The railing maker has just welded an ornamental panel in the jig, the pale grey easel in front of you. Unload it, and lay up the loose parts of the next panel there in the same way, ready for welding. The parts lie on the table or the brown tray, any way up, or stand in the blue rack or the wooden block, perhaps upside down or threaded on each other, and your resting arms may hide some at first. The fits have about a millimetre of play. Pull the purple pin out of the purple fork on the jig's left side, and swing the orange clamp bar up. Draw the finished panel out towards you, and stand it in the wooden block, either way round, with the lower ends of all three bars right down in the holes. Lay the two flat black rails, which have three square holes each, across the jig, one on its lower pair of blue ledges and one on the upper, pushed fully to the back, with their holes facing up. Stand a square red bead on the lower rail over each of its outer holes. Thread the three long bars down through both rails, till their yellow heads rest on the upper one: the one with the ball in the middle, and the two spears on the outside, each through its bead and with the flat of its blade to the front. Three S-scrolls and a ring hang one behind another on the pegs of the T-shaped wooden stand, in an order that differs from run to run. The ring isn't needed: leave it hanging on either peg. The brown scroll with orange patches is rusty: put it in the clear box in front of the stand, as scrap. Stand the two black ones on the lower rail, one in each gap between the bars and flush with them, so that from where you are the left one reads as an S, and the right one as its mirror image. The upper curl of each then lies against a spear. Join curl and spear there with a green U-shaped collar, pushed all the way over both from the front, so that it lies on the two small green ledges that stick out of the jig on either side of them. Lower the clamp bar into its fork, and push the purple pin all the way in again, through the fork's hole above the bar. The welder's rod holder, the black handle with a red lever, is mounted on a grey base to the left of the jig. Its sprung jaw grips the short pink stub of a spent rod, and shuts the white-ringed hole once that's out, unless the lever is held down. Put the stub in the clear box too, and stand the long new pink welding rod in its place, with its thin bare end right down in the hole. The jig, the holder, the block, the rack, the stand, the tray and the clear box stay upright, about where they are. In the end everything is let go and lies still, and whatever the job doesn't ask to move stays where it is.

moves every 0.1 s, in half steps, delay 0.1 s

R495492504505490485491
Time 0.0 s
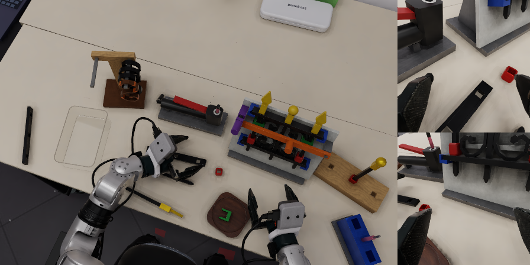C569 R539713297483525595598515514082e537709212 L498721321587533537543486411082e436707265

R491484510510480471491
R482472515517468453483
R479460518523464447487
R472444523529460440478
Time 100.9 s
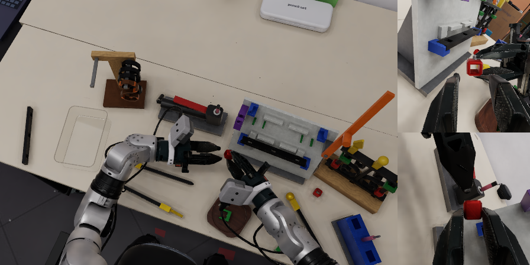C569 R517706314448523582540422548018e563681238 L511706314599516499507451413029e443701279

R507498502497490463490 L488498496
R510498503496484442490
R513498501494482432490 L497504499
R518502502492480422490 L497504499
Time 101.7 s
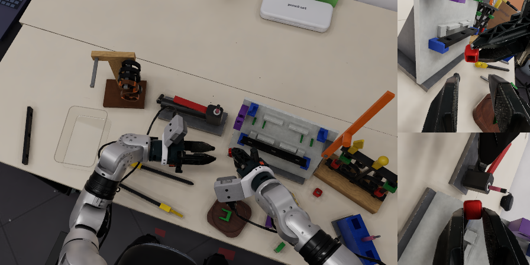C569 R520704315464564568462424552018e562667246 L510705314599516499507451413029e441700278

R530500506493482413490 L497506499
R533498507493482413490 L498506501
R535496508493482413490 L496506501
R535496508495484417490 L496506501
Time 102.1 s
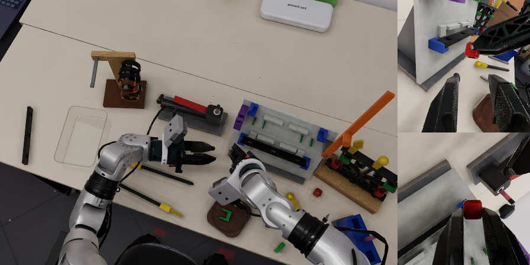C569 R522704315492579561422456545018e557660254 L510705314599516499507451413029e441700278

R538494510496486420490 L497506499
R535492513497488433490 L498504501
R533492515498492443490 L498504501
R532498524500498466490e483502517 L496504501
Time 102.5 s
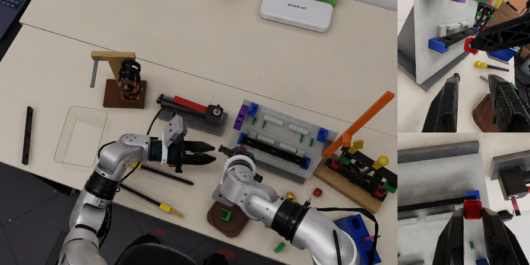C569 R525704316517579559407493536018e552657260 L510705314599516499507451413029e441700278

R529504532502502482490e490510512 L497504499
R523498528504504494490 L497504499
R516490520505504496490 L498504501
R509490512 L496506501
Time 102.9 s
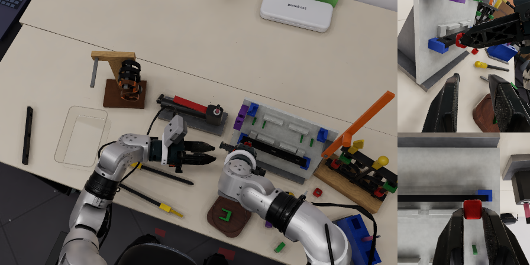C569 R527705319522578559406500535018e550657262 L510705314599516499507451413029e441700278

R510490509506504498490 L496506501
R507490508 L498506501
R507492508 L498506501
R509492507 L496506501
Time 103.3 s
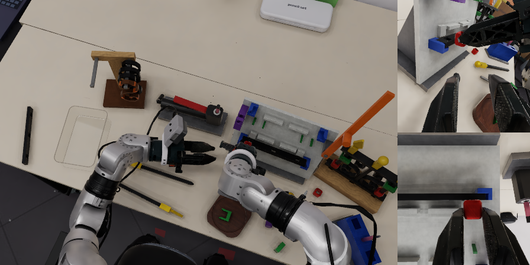C569 R528705319523577559406500535018e550657262 L510705314599516499507451413029e441700278

R509492507 L496506501
R509492507 L498504501
R509492507 L498504501
R509492507 L496506501
R508492505 L497506499
R504494505 L498506501
R501496504 L496504501
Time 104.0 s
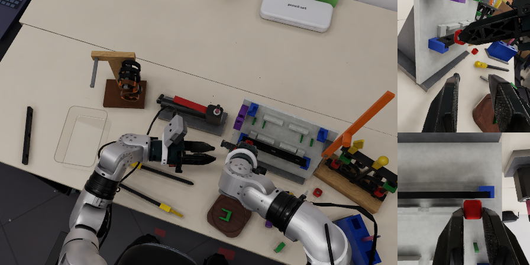C569 R528705320523577560407500536018e550657262 L510705314599516499507450413029e441700278

R501496504 L496504501
R501496502 L498506501
R501496502 L498504501
R499496503 L496506501
R501496502 L496504501
R501496502 L497504499
R499496503 L498506501
R501496502 L496504501
R501496502 L496506501
R499496503 L498506501
R499496503 L497506499
R503496501502502499490 L496506501
R503496501504504500490 L496506501
R505500507 L496506501
R505504509 L496506501
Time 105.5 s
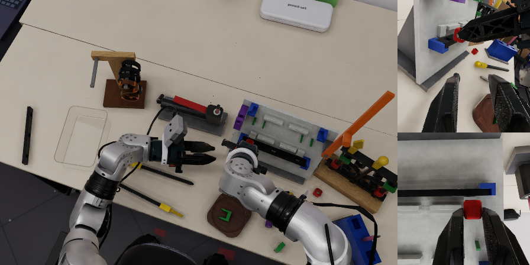C569 R529704320524576561407499538018e550658262 L510705314599516499507450413029e441700278

R507506512 L496506501
R505506513 L498504501
R505508513 L498504501
R504508511
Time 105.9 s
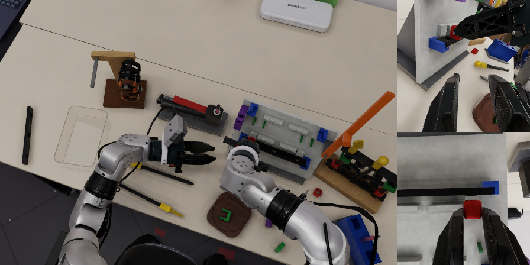C569 R530705322525575561408499539018e549658262 L510705314599516499507450414029e441700278

R506508511
R504508511
R504510511
R503512509
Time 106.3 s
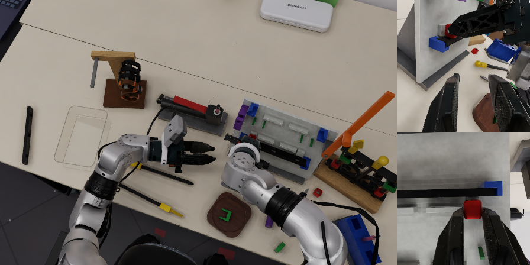C569 R531707324525575561408499539018e549659263 L510705314599516499507450414029e441701278

R504508505
R501504504
R503502503
R500500500
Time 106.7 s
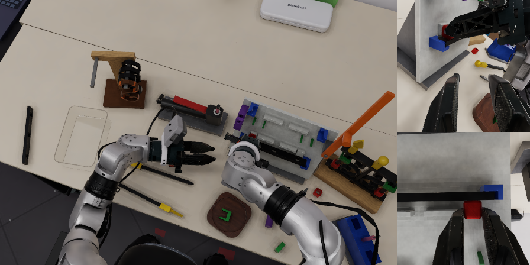C569 R531707325525575561408499538018e548659263 L510705314599516499507450414029e441701278

R500500500
hold
hold
R500500500500500500522
R500500500500500500522
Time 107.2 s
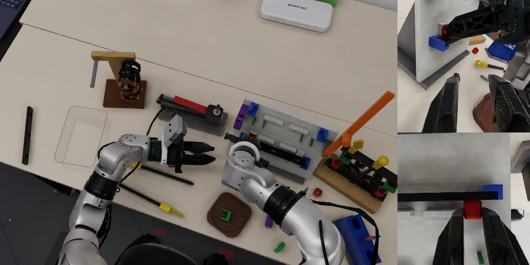C569 R531707325525575561408499538023e548659263 L510705314599516499507450414029e441701278

R500500500500500500515
hold
hold
hold
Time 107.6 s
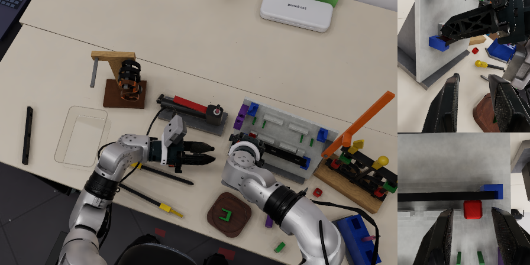C569 R531707325525575561408499539038e549659263 L510705314599516499507450414029e441701278

hold
R496484489
R490466478
R492466467500500504500
R495474459498500507500
R514510450499500513500
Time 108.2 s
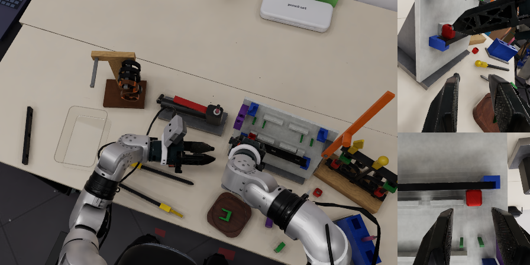C569 R531703320524575561408498539038e552658259 L510705314599516499507450414029e441701278

R523538442499498520500
R549558441504500516500
R565560444512500508500
R585554443513508495500
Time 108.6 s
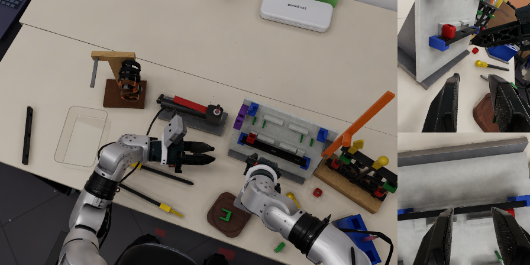C569 R541711310520577561410489543038e560660249 L510705314599516499507450414029e441701278

R596544441510512488500
R594538442505514485500
R593540440501516485500
R581540442497514486500
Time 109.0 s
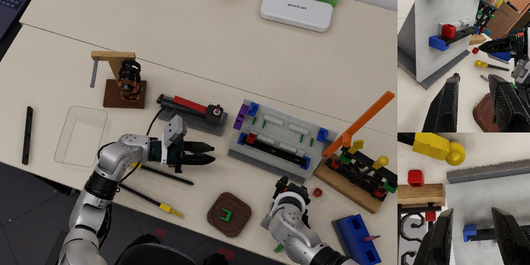C569 R560719299533572561415495552038e565663237 L510705314599516499507450414029e441701278

R573536443495512487500
R544522464497506491500
R519512482
R502508493
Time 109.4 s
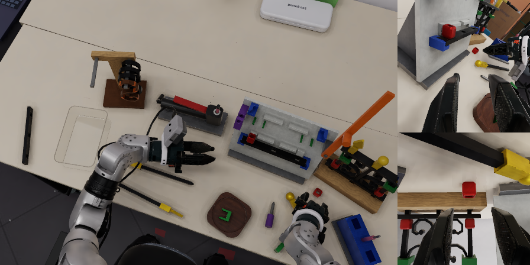C569 R569722293540571559417500556038e566663232 L510705314599516499507450414029e441701278

R500508494
R500508494
R499508492
R499508492
R499508492
R505522502496504501500
R510534509496506501500
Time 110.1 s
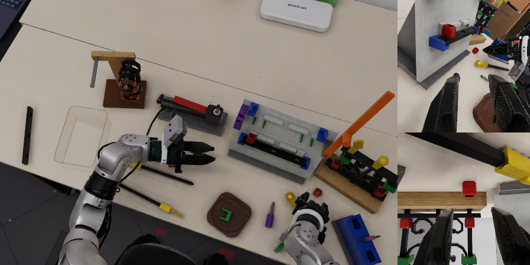C569 R568723293540571559417500556038e566664233 L510705314599516499507450414029e441701278

R511532507496506501500
R514528503496506501500
R511526502496506501500
R511528502496504501500
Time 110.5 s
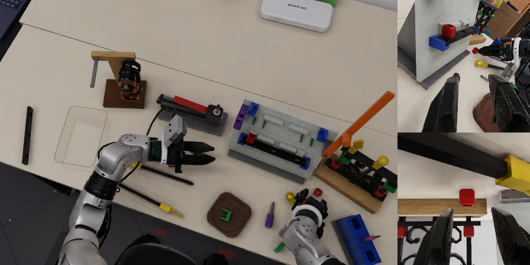C569 R570727296541571558418500557038e566666236 L510705314599516499507450414029e441701278

R511524500498504501500
R508518497
R506518498
R506518500
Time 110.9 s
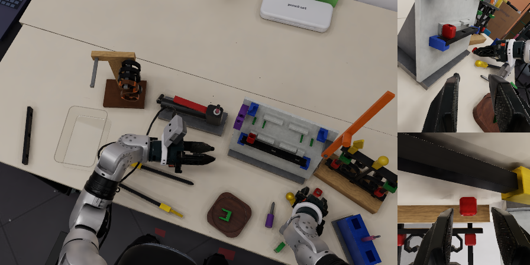C569 R571729297542570558419500558038e565668238 L510705314599516499507450414029e441701278

R508520499
R507516495
R504514492494502502500
R501512491494502502470
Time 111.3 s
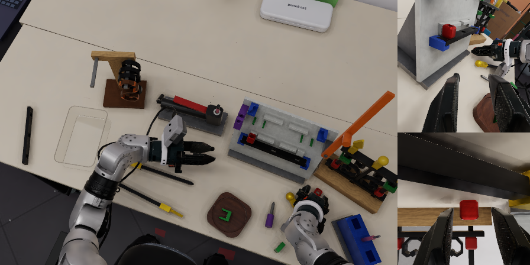C569 R572730298542570558419500559038e565669238 L510705314599516499507450414029e441701278

R501510491496502501470
R500508494498502501483
R500508494498502501491
R499508492496502501491
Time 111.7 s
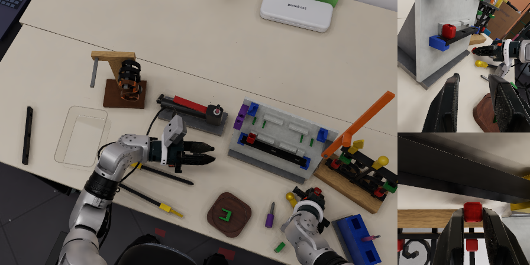C569 R572731298542570557419500559018e565669238 L510705314599516499507450414029e441701278

R501508491496500501491
R499508492
R501508491
R501508491
R501508491
R502486493
R502466495498502501490
R495456493493502505490
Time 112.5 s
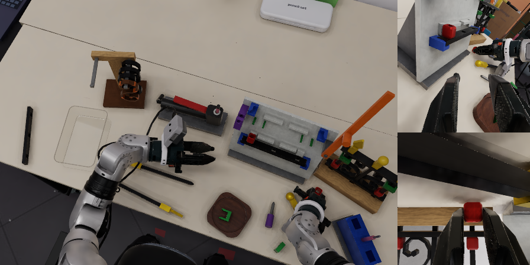C569 R573727298542570557419501559018e565667238 L510705314599516499507450414029e441701278

R488458490488504509490
R475454486480504516490
R467452485473502520490
R447436496468494518490
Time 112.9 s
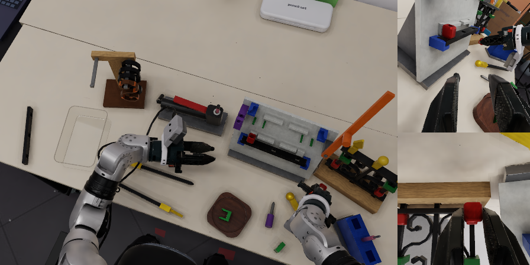C569 R571717298539576551420500560018e565660237 L510705314599516499507450414029e441701278

R434424505467486514490
R431438521469476514490
R436460530471468515490
R450484533479470518490
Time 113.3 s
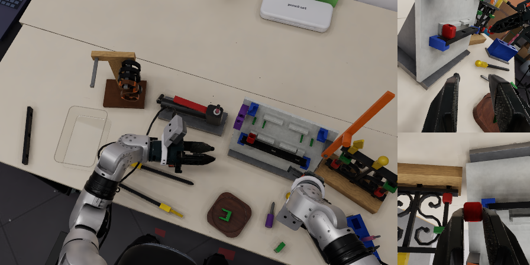C569 R559705302527587542412505548018e563653242 L510705314599516499507450414029e441701278

R463492533486476520490
R484502532493486515490
R498506530496494508490
R507504519
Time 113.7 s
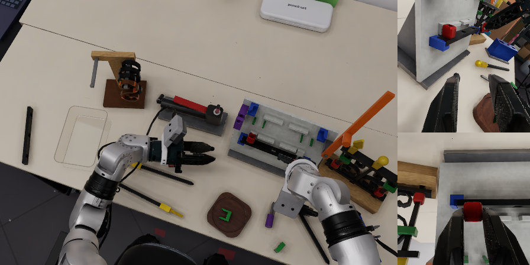C569 R555705308515591538407500538018e560652248 L510705314599516499507450414029e441701278

R507502508
R504502499
hold
hold
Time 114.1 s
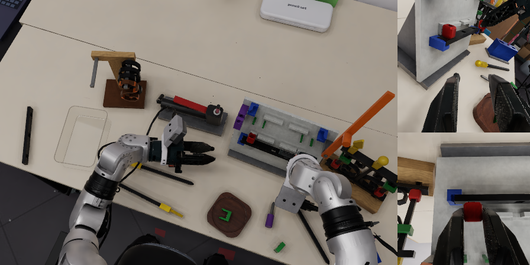C569 R556706309516591538407500538018e559653250 L510705314599516499507450414029e441701278

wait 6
R501502502
R499502503498500501490
R500504506
R501506508
R504506511
R506508511
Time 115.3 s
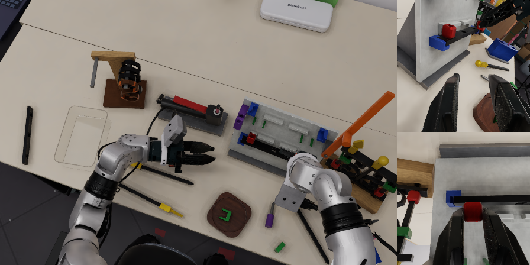C569 R556706310515592538407499538018e558653251 L510706314599516499507450414029e441701278

R506506511
R506506511
R506506511
R506508511
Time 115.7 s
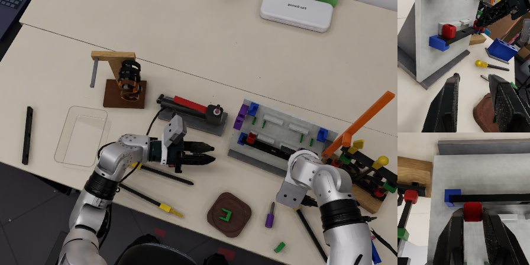C569 R557708312515592538407499538018e557654253 L510706314599516499507450414029e441701278

R506508511
R503510509
R504506505
R503504501
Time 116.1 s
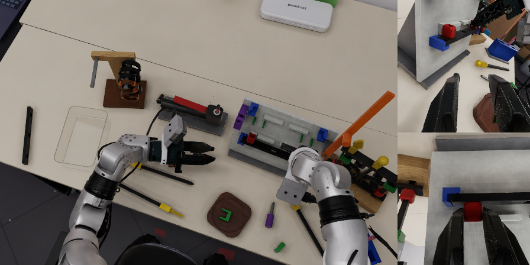C569 R557708314514591538408499538018e556655254 L510706314599516499507450414029e441701278

R500500500500500500490
hold
R499500498
hold
R500500500500500500522 L469498507501494504500
